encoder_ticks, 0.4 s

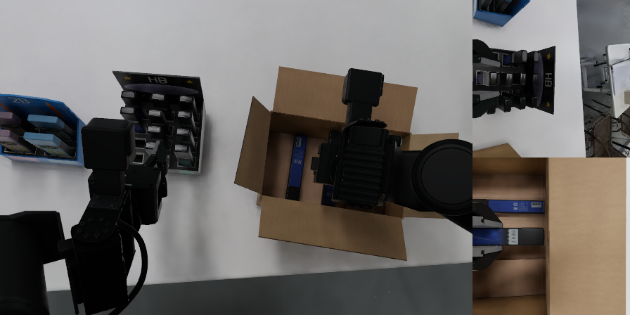R joints -68 -36 89 -84 -140 24 -66, 480 -131 83, 17 -4 -98, -16 -99 1, 22. L joints -52 55 -74 -120 99 18 64, 485 152 178, 70 -5 -71, -7 -100 0, 30. Camera 326 28 803, 24 -1 -97, 0 -100 0
1275,1642,3063,1089,453,2320,1300,22,1454,2673,1209,686,3174,2254,2771,30

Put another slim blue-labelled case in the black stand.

1225,1595,2994,987,373,2335,1180,10,1407,2670,1252,661,3300,2280,2815,42
